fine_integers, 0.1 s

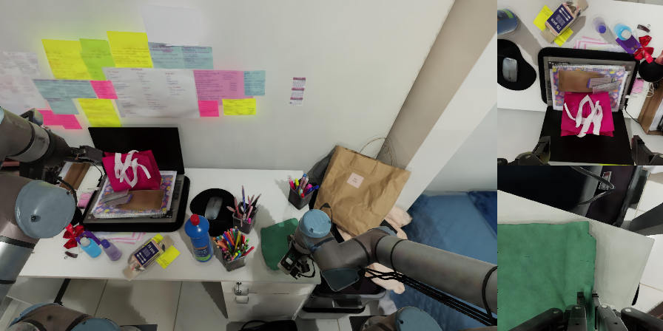R 255 -145 44, 8 3 -100, -96 -26 -9, 9. L 377 453 434, 50 1 -87, -4 100 -1, 88. Camera -97 45 947, 66 -4 -75, -4 -100 2
25460,-14543,4382,-24350,18656,-716,911,37668,45287,43369,-511,26167,9,8756

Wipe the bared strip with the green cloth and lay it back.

27750,-13175,11490,-21732,21775,-886,5,37668,45287,43373,-511,26166,9,8760
